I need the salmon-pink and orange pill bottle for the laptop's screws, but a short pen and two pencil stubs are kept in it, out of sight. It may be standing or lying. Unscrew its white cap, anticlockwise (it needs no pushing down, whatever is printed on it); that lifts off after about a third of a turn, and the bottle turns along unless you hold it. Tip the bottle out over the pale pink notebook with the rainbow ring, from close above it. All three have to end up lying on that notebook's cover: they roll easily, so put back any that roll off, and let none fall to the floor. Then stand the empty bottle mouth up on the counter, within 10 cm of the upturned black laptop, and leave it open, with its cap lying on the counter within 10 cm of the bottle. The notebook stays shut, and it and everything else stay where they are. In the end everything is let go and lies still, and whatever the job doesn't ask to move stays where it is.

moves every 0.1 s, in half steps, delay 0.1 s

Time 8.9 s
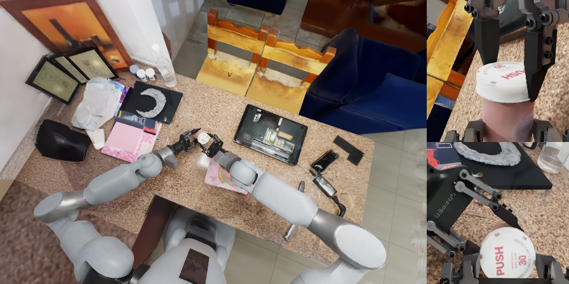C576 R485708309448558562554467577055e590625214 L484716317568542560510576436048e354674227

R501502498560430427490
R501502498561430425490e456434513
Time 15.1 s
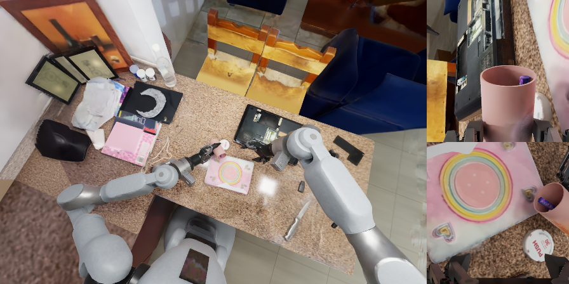C576 R537698285453588506433460563077e600615197 L509713297574545550475587459048e365684236

R579440445487536538500 L550490455512516509490
R562454455491528529500 L522494481507508505490
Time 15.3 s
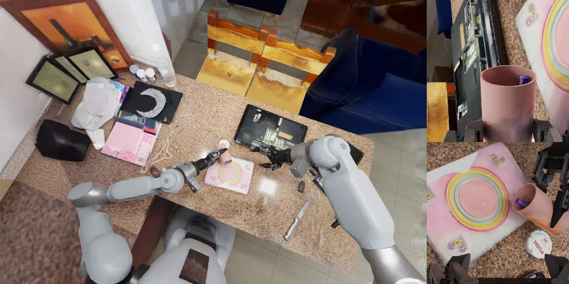C576 R544691280442581509448455573077e607617187 L515712291575546547468588465048e370688238

R547468467492520521500e528528440 L511496489
R517484483496508511500e512520475 Le503510493
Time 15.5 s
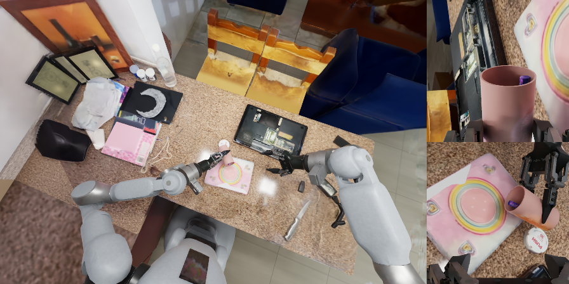C576 R550687276436576512460453579077e610619179 L517711289576546546466588468048e372689239

R505494498 Le503510493
hold
